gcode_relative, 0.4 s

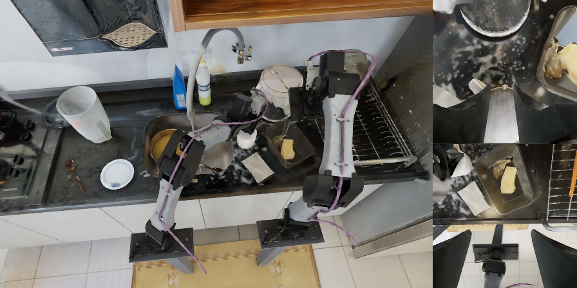R 279 -283 305, 45 0 -89, -4 -100 -2, 87. L 423 -155 99, 54 -61 -58, -74 -67 2, 33. Camera -196 34 983, 52 -3 -85, -9 -100 -2

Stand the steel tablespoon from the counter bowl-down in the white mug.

T1 G91 G1 X1.5 Y-39.8 Z-49.6 A0.8 B3.4 C-7.6 S87.0
T2 G91 G1 X-42.9 Y36.4 Z58.9 A2.9 B-0.9 C-2.3 S33.0
